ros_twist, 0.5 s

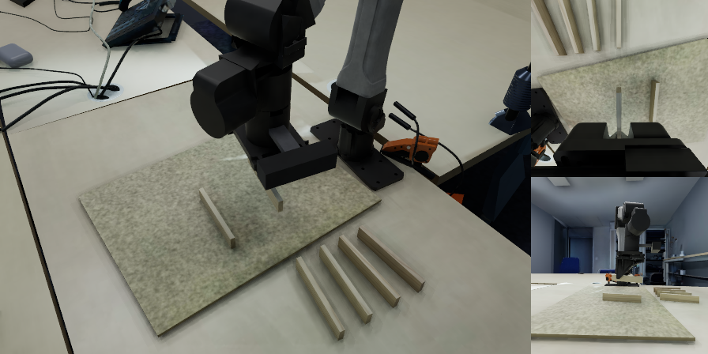R 211 12 80, -1 -5 -100, 99 -10 -1, 6. Camera 428 440 496, -35 -64 -68, -87 49 -1

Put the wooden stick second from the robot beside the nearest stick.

twist: {linear: {x: 0.008, y: -0.014, z: -0.059}, angular: {x: 0.01, y: 0.01, z: 0.00}}
gripper: {position: 0.000}
